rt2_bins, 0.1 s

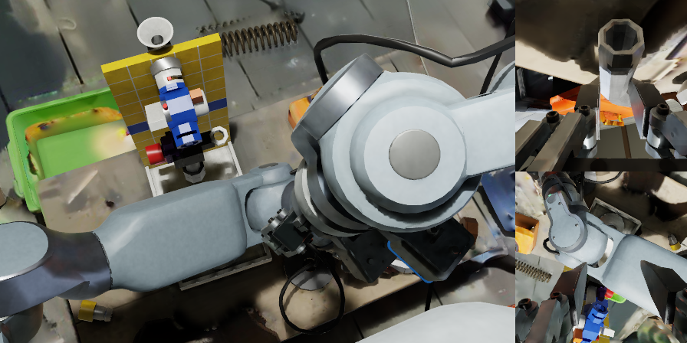R 269 -76 372, 23 11 -97, -43 90 0, 47. L 230 -271 14, -39 -59 -71, 76 -63 11, 22. Camera 100 30 984, 35 -15 -92, -39 -92 0

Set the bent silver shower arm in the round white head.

0 128 128 128 128 128 128 134 128 128 135 128 128 128 255
